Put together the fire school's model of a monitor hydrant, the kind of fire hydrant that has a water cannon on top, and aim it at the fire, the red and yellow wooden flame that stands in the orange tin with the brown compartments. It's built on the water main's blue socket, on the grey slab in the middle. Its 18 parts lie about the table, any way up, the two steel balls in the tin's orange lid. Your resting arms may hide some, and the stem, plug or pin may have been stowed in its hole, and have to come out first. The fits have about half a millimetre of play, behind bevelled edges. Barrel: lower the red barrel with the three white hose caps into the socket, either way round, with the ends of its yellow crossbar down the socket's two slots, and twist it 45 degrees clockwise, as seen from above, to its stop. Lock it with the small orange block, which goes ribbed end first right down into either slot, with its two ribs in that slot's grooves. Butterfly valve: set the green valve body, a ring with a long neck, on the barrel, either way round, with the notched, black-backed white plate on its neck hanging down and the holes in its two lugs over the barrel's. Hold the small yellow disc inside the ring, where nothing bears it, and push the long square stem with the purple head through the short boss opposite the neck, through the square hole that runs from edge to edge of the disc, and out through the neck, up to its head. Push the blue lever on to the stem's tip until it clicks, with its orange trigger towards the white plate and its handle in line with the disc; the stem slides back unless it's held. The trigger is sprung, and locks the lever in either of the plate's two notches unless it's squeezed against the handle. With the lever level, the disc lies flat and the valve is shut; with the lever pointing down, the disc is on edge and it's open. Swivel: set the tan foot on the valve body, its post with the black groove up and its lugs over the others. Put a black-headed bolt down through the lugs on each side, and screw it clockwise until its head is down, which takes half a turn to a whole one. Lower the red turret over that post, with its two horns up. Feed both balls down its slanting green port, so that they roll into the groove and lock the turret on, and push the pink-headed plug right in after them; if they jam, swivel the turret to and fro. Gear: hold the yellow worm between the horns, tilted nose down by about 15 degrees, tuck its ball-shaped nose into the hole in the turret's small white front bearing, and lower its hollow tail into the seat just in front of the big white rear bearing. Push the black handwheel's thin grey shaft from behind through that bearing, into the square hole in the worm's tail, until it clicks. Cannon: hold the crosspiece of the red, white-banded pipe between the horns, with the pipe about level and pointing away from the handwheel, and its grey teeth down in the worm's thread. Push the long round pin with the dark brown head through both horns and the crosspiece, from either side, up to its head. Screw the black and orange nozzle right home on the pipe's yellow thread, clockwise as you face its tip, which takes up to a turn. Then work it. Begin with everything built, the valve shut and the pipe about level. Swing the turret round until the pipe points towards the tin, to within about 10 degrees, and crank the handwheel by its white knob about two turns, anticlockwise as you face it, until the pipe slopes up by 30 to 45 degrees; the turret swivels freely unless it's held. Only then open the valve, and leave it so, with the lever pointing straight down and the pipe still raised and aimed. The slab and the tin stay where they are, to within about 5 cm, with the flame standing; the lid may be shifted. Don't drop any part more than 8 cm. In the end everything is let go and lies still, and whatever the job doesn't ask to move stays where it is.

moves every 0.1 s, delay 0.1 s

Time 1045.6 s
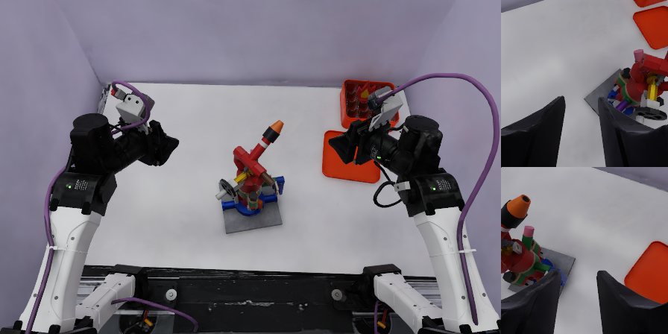C559 R552658366444531577583516554034 L457658365552533579585485450032

hold
hold
hold
hold
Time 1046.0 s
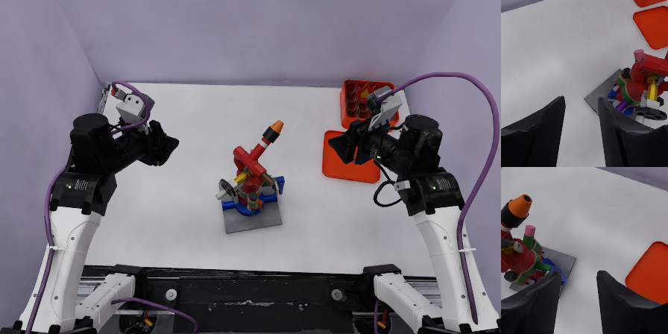C559 R552658366443531576582516555034 L457658365552533579585485450032

hold
hold
hold
hold
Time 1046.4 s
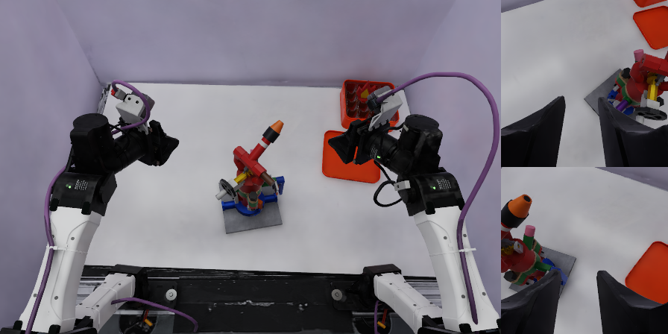C559 R552658366443531576582516555034 L457658365552533579585485450032

hold
hold
hold
hold
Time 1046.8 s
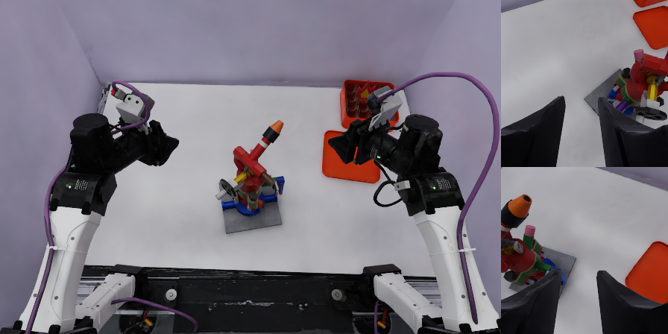C559 R552658366443531576582516555034 L457658365552533579585485450032

hold
hold
hold
hold
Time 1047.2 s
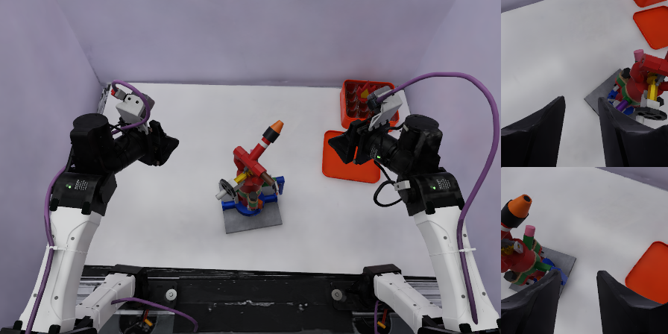C559 R552658366443531576582516555034 L457658365552533579585485450032

done
